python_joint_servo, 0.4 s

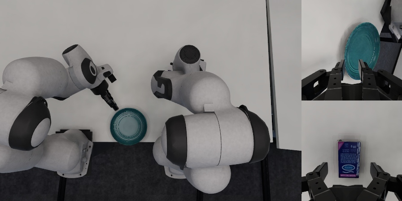R joints -2 -5 3 -170 1 165 57, 323 -243 74, 0 0 -100, -98 19 0, 75. L joints -12 5 -10 -161 -47 127 29, 181 55 74, -58 -41 -71, -58 -41 71, 26. Camera 77 -117 1206, 11 0 -99, 0 -100 0
right.servo_j([-0.033, -0.086, 0.060, -2.966, 0.021, 2.884, 0.987])
right.gripper.move(0.075)
left.servo_j([-0.213, 0.093, -0.173, -2.802, -0.815, 2.214, 0.512])
left.gripper.move(0.026)

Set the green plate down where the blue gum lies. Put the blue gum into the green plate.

right.servo_j([-0.042, -0.068, 0.069, -2.965, 0.018, 2.899, 0.998])
left.servo_j([-0.223, 0.110, -0.176, -2.800, -0.835, 2.229, 0.525])
